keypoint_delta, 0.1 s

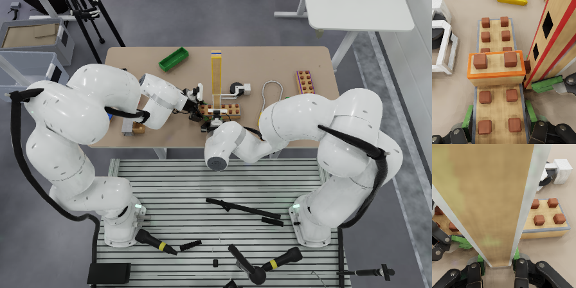R -3 1010 571, -1 57 82, 100 0 1, 32. L -51 1029 628, 71 70 2, 3 0 -100, 65. Camera 1043, -1 91 41, 100 1 0

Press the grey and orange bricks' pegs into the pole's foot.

R499500502532500500468500499 L500501494498500539500500458
